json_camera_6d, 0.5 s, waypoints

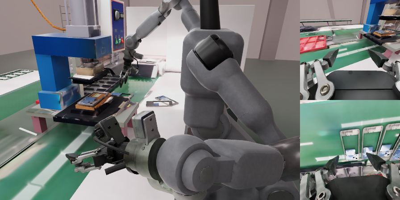R -185 -102 1424, -24 88 40, -22 35 -91, 87. L -172 120 529, -80 4 60, 57 -28 77, 88. Camera 511, 1 -93 -37
{"right": {"position": [-0.185, -0.102, 1.424], "rotation": [0.945, 0.308, -0.106, -0.216, 0.351, -0.911], "gripper": 0.087}, "left": {"position": [-0.172, 0.120, 0.529], "rotation": [-0.200, -0.959, -0.203, 0.570, -0.282, 0.772], "gripper": 0.088}}

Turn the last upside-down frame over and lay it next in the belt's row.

{"right": {"position": [-0.160, -0.096, 1.407], "rotation": [0.886, 0.352, -0.302, -0.420, 0.329, -0.846], "gripper": 0.088}, "left": {"position": [-0.172, 0.120, 0.529], "rotation": [-0.200, -0.959, -0.203, 0.570, -0.282, 0.772], "gripper": 0.088}}
